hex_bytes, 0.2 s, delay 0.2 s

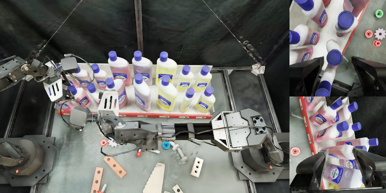R -158 641 294, -42 58 70, 19 -70 69, 53. L -296 674 358, 31 94 14, 41 0 -91, 53. Camera 875, -1 90 44, 100 2 0

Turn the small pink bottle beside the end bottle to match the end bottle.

87B7668F87438FE6A70007FB7FA81E800800800004
